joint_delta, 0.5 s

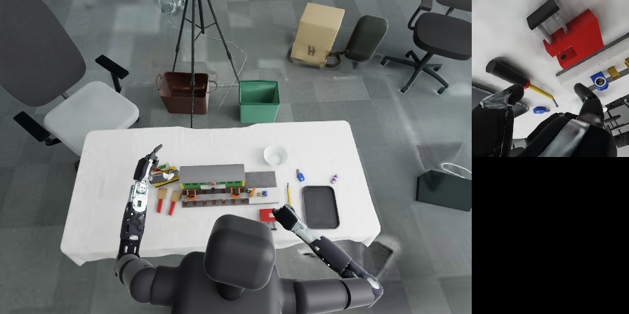R joints -20 -68 39 -117 78 -1 19, 317 -203 64, 60 -1 -80, 37 89 27, 63, tips 17 1 126, 22 90 147, 6 39 86, -11 34 83, -29 33 81. L joints -23 24 10 -90 -16 -10 -7, 457 279 247, 73 -66 -19, 64 56 52, 97, tips -35 -22 121, -43 99 140, -11 34 85, 6 36 82, 22 39 80. Camera -10 -12 1197, 46 2 -89, 7 -100 2

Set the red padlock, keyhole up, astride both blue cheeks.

R487581471477360572655508t500501500i500499500
